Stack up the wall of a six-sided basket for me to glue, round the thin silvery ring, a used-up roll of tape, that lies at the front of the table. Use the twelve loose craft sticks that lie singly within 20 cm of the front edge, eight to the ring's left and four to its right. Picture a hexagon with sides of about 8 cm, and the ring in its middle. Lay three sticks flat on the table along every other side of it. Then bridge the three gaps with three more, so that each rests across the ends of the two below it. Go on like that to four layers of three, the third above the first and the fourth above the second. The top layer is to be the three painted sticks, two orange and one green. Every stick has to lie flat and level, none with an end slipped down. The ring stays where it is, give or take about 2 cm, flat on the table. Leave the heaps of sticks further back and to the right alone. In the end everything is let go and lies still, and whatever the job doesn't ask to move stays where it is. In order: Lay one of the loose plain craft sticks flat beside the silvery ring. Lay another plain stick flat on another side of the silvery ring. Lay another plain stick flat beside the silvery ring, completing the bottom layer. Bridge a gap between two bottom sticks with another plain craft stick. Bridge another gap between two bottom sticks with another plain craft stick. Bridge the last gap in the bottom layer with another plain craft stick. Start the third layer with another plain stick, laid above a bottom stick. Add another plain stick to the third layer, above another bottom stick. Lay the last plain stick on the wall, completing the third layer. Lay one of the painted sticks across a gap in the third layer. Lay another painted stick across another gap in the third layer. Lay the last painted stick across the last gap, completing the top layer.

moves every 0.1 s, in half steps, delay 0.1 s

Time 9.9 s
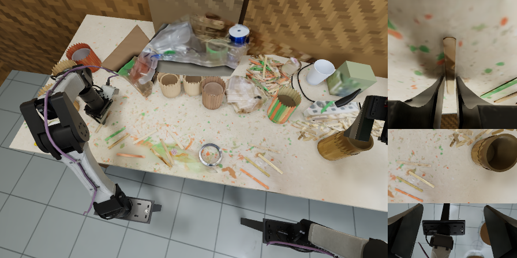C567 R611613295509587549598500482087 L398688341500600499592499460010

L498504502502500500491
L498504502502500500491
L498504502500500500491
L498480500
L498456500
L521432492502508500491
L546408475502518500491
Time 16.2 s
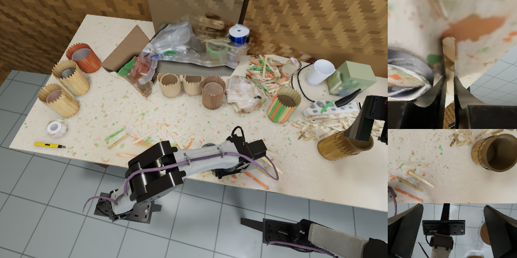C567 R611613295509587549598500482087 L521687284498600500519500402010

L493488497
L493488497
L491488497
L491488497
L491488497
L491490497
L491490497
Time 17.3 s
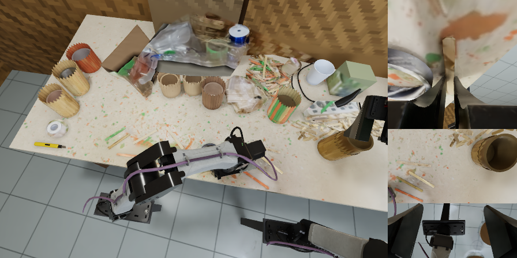C567 R611613295509587549598500482087 L520687284498600500520500402010

L500490500
L500490500
L500490500
L500492500
L502494500
L502496500
hold
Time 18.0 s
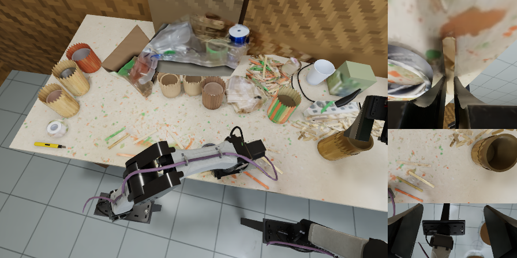C567 R611613295509587549598500482087 L520687284498600500520500402010

hold
hold
hold
L504498501
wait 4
L502502502
L502504502
L504504501502502498514
L504504501502502498510
L502504502502500498507
L502504502
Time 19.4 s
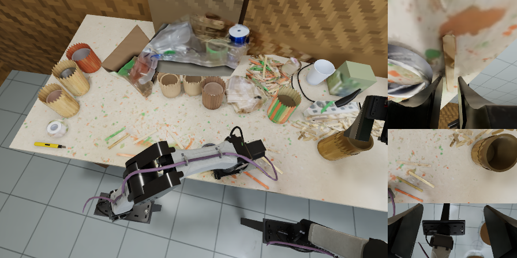C567 R611613295509587549598500482087 L520686284498600500520500402020

L502504502
L502504502
L502504502
L502468502
L500432502
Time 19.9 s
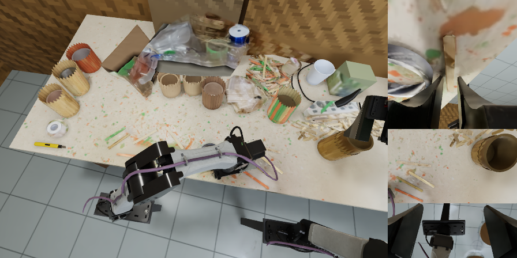C567 R611613295509587549598500482087 L520686284499600500520500402020

L491424506500484500500
L483428509500468500500
L461454509499454504507
L446476516495446507507
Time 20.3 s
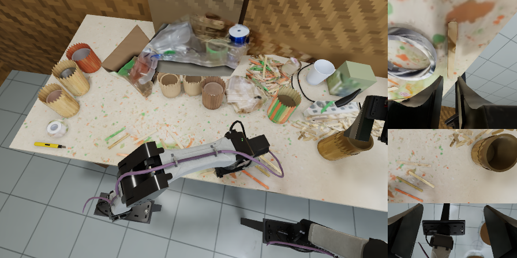C567 R611613295509587549598500482087 L520676285503600501529500404021

L438492519496442509509
L434500516494442509505
L437504511496442509500
L443504512495442507500
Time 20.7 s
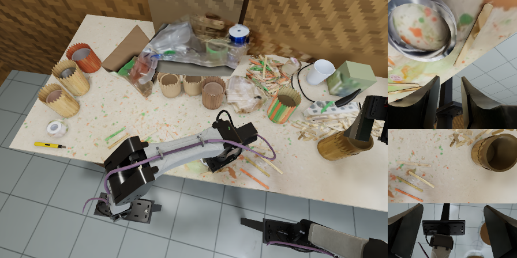C567 R611613295509587549598500482087 L512674289501600501554500416030

L448502516497442505500
L451502519498440502500
L453504519498440500500
L455504520500442500500
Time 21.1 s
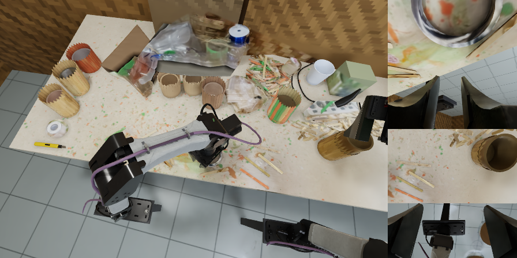C567 R611613295509587549598500482087 L502674292499600500576500435030

L459504522500442500500
L461506521500442500500
L459506522500442500500
L457506522500442500500
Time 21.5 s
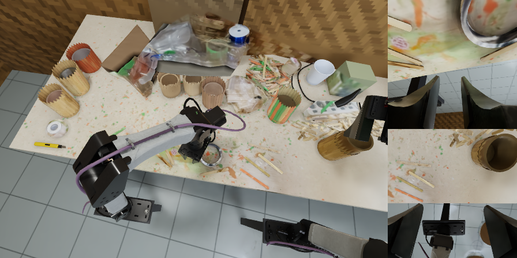C567 R611613295509587549598500482087 L495674295499600500591501459030

L458506524500442500500
L460506524500442500500
L460506524500442500500
L457506522500444500500
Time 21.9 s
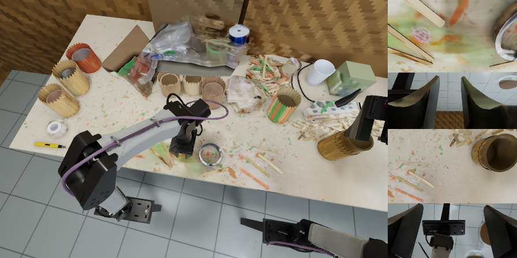C567 R611613295509587549598500482087 L487674299500600500599500486030

L457506522500444500500
L457506522498444500500
L457512522498444500500
L457520522498444500500
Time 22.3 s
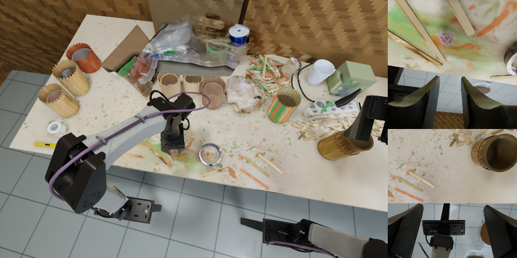C567 R611613295509587549598500482087 L479674302500600500599500514030

L459534520498444500500
L463540521500448500500
L475536519500458500500
L488536514502474500500
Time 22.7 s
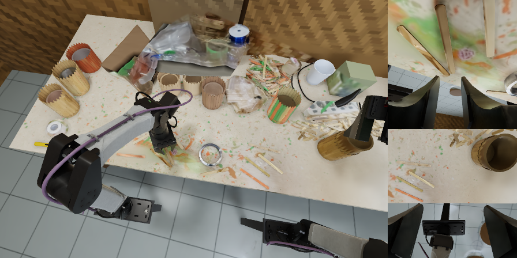C567 R611613295509587549598500482087 L472679304499600498592502539030

L500534512502486498500
L501536508500492500500
L501534508
L499534506
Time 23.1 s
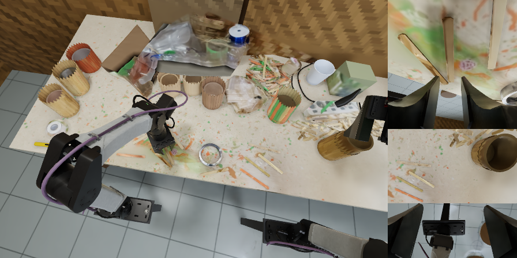C567 R611613295509587549598500482087 L472681305501600501590499543030

L498538502
L496540499494496503500
L496542499494496503500
L495538497492496503500
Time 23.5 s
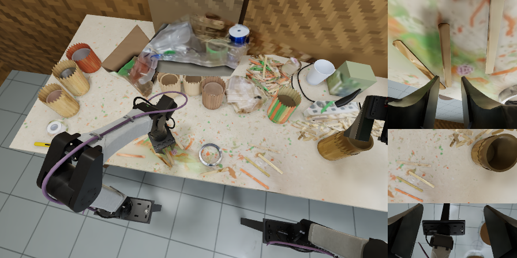C567 R611613295509587549598500482087 L472684306501600503590498543030

L496532499492496503500
L496528499492496503500
L495526497492496503500
L493526495492496503500
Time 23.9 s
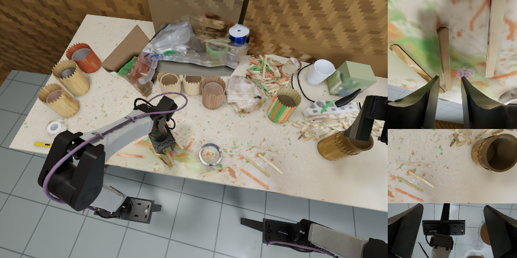C567 R611613295509587549598500482087 L473685306502600503590497543030

L493526493491496504500
L495520495492498503500
L498510498
hold
